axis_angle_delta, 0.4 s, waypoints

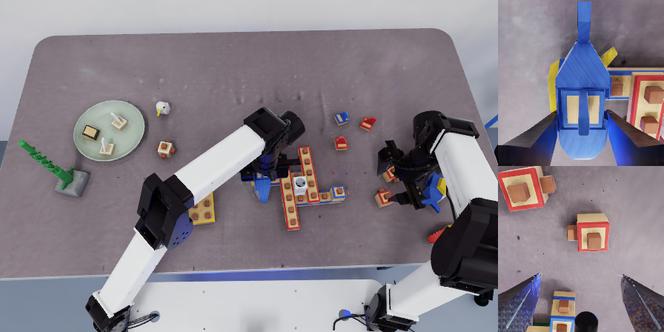R 295 -340 82, -6 17 -98, -98 -20 3, 67. L 325 -38 63, 0 0 -100, 10 -99 0, 40. Camera 2 5 866, 41 -1 -91, 0 -100 1

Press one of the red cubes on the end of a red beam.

right position: 0.0 -3.5 -0.5; rotation: 0.85 -0.12 0.51 6.2; gripper: 6.7
left position: -0.4 0.3 -1.5; rotation: 0.62 0.78 0.00 2.5; gripper: 0.0
